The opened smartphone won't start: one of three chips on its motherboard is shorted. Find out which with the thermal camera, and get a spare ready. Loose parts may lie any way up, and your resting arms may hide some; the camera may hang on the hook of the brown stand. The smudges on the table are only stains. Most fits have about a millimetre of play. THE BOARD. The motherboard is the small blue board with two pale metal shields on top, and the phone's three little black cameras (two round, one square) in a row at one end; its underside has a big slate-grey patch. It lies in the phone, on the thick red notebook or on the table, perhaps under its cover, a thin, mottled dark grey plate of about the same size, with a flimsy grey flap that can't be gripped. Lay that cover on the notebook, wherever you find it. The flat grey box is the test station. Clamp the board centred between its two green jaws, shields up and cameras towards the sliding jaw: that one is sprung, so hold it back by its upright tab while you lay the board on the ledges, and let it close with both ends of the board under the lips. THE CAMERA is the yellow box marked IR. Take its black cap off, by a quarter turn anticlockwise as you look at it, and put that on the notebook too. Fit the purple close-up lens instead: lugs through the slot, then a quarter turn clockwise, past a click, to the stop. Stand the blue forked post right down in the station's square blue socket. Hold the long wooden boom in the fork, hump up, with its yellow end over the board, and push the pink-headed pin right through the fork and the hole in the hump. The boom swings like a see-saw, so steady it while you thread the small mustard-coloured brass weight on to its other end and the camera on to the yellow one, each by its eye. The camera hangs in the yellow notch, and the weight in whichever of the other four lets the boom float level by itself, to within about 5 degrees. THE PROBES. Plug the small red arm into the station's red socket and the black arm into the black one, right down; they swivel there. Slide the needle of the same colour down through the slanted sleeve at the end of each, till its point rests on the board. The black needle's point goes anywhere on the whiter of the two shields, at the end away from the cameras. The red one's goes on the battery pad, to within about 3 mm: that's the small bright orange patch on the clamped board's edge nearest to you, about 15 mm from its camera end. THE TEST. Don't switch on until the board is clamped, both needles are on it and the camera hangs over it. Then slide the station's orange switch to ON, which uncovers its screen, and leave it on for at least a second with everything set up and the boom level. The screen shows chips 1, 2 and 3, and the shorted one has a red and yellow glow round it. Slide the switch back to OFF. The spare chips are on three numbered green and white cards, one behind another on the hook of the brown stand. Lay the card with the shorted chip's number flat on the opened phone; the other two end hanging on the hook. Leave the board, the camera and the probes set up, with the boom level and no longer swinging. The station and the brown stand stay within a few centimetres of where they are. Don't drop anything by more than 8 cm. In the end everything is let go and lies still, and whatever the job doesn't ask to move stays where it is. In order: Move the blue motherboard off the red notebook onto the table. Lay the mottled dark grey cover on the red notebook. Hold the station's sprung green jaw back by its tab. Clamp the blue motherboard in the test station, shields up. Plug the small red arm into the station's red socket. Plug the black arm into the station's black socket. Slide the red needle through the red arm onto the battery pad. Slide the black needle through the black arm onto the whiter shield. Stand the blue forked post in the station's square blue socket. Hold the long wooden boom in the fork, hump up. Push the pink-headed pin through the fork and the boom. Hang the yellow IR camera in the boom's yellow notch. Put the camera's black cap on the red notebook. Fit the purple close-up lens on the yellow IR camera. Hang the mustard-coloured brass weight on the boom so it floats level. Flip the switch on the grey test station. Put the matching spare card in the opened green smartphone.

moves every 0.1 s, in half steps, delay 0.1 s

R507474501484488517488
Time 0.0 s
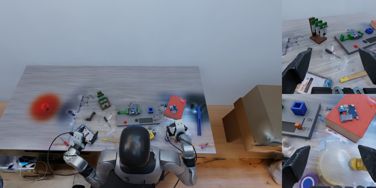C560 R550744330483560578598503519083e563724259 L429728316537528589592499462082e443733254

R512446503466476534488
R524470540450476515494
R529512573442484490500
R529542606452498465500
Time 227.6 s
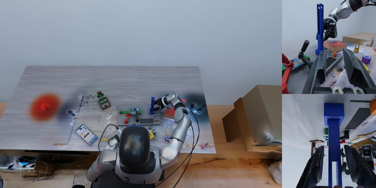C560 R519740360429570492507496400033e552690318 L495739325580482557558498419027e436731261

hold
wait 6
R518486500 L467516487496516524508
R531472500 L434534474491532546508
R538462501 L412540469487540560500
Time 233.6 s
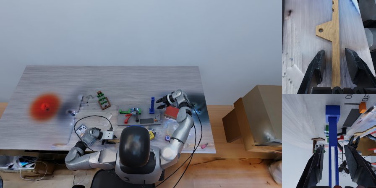C560 R526733360429570492507496400033e555687317 L455765309568572492486501401027e417708273

L503502496499500498480
L503502496499500498488
L503502496499500498488
L504502498499500498488
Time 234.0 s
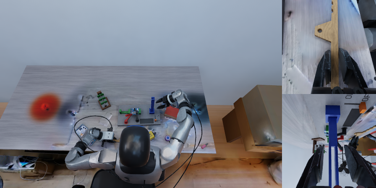C560 R526733360429570492507496400033e555687317 L455765309569572492486502401013e417708273

L503502496
L503502496
L503502496
L503502496
L503502496
L503502496
L501502497
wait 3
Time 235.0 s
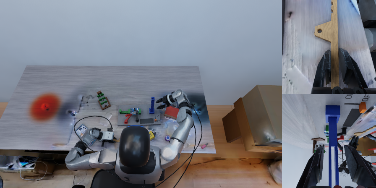C560 R526733360429570492507496400033e556687316 L455765309569572492486503401012e417708273

hold
R530494483494522519500 L502486499
R562486468489542537500 L502468499
R576484454483556548500 L504450500
R559488452482554549500 L505442506
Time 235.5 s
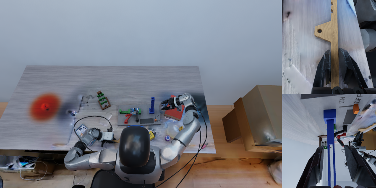C560 R536732357421562503489492401033e563685310 L455762307569572490486500401012e417705273

R554490456480556545500 L507460510
R555494458479558544500 L507476510
R553498459475560541500 L504488509
R555502458472562538500 L503492507
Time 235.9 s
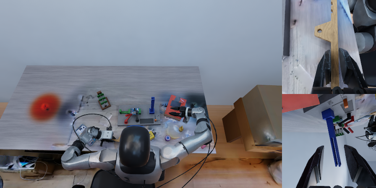C560 R550731347415540533454471416033e574683296 L455757307569572491486500401013e416700273

R555508458468562535500 L501494506
R555516453465564533500 L501494506
R555520453462564532500 L501494506
R556524451459562531500 L501494506
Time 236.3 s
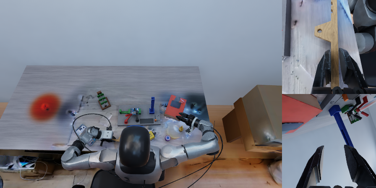C560 R560731340424534556435451442033e577680286 L455757308569572491486501401013e416700273

R556532446456560528500 L501494506
R557534443453562527500 L501494506
R555540440450560524500 L501494506
R554544436447560523500 L501494506
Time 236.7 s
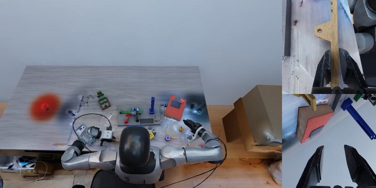C560 R571734331444539573429432482033e578676277 L456757308569572491486501401013e416700273

R555548431443558521500 L500496504
R555550426441556520500 L500496504
R553554421437554513500 L500496504
R555552420436552506500 L500496504
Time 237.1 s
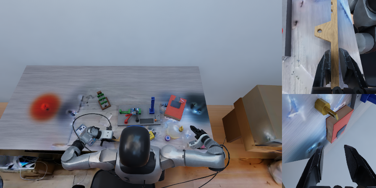C560 R582741319469561573440428535033e576672270 L456757308569571491486501401013e416700273

R555552416435548494500e490480494 L500496504
R551552413433544486500e491482500 L502496504
R542540426440532469500 L500496504
R532530438445524460500 L500496504
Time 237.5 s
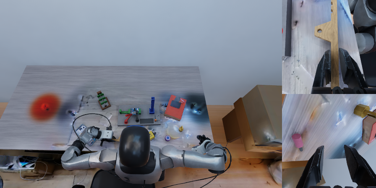C560 R590748305491585552449451570033e575670268 L456757308569571491486501401013e416700273

R528528433444518449500 L500496504
R524524435444514445500 L500496504
R513514454464506462500 L500496504
R507508472480500481500 L500496504
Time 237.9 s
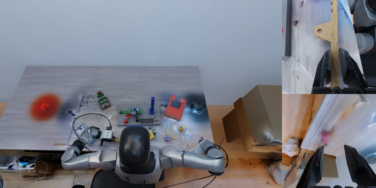C560 R595751296524594523449492585033e574669267 L456757308569572491486501401013e416700273

R501504484491498495500 L502496504
R499506485493498499500
R497506486494498501500
R499506485494498501500
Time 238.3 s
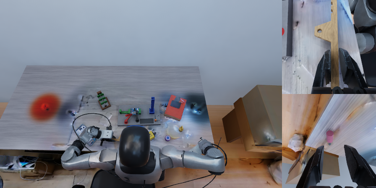C560 R595751296526594522449494586033e574669267 L456756308569571491486502401013e416700273

R499506485493498499500
R499506485493498499500
R499506485
R497506486
R497506486
R497506486
R497506486
R498506487
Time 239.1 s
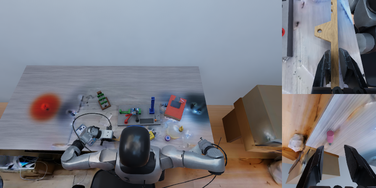C560 R596752295526594521449495586033e574669267 L456756308569572492486502401013e416700273

R497504490
R497502495
R497502495
R499502494
R499502494
R499502494
R499502494
R499502494
R499502494
R499502494
R500502496
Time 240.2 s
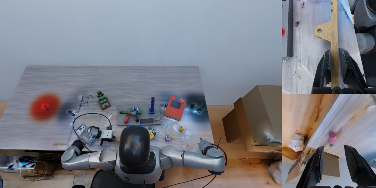C560 R595752295526595520448496585033e574669267 L456756308569572492486502401013e416700273

hold
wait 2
R507510501
R514520506502498499500
R519526506
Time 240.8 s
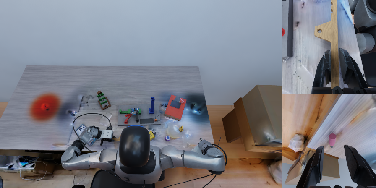C560 R595753295525595519447497585033e575669268 L456756308569572492486502401013e416700273

R520524504
R517520503
R513510500
R513508498
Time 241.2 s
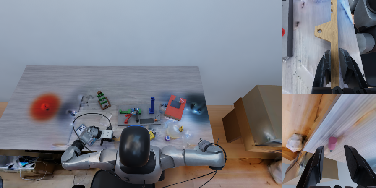C560 R598758296525595520445497584033e576673272 L456756308569572492486502401013e416700273

R510510497
R511514499
R509514500
R509510500
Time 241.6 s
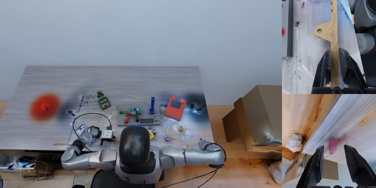C560 R598760296525595520445497584033e577674273 L456756308569572492486502401013e416700273

R508506498
R507502497
R505500497
R505500496
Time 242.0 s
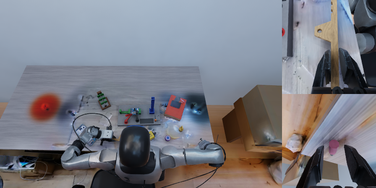C560 R599761297525595520446497584033e577675274 L456756308569572492486502401013e416700273

R505500496499502498467
R504500498499502498467
R504500498500502500481
R504500498500502500486
